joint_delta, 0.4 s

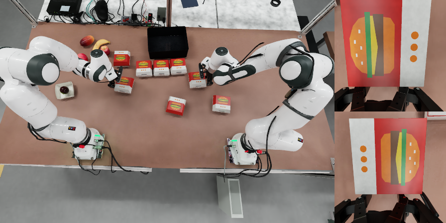R joints -18 29 39 -131 -36 149 -45, 466 -305 27, 0 0 -100, 99 11 0, 60. L joints -7 14 -9 -148 8 162 75, 423 402 20, -1 0 -100, -99 13 1, 59. Camera -143 -2 1133, 30 0 -95, 3 -100 1

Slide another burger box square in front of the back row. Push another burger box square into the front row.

R500500500500500500500501 L461472504468498506369499
